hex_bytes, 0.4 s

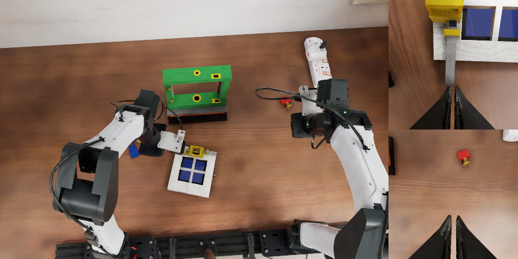R 303 766 308, -3 93 35, 100 0 7, 5. L -108 877 271, 24 97 -4, -19 0 -98, 4. Camera 909, 0 93 36, 100 1 0

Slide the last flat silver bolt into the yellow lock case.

800800800800800800F388A87FF828800800800F89
